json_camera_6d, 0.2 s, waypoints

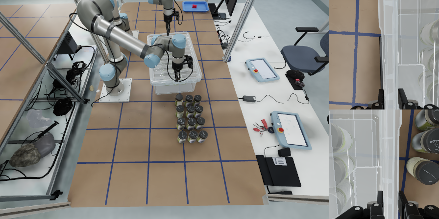R 87 -224 1041, 2 50 86, 10 86 -50, 23. L 30 -705 1318, 1 49 87, 10 87 -49, 23. Camera 997, -2 -50 -87
{"right": {"position": [0.087, -0.224, 1.041], "rotation": [0.995, -0.095, 0.029, 0.097, 0.859, -0.503], "gripper": 0.023}, "left": {"position": [0.030, -0.705, 1.318], "rotation": [0.995, -0.097, 0.038, 0.104, 0.865, -0.490], "gripper": 0.023}}

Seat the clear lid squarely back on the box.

{"right": {"position": [0.086, -0.218, 1.054], "rotation": [0.995, -0.093, 0.036, 0.099, 0.860, -0.500], "gripper": 0.000}, "left": {"position": [0.030, -0.698, 1.326], "rotation": [0.995, -0.096, 0.042, 0.104, 0.864, -0.492], "gripper": 0.000}}
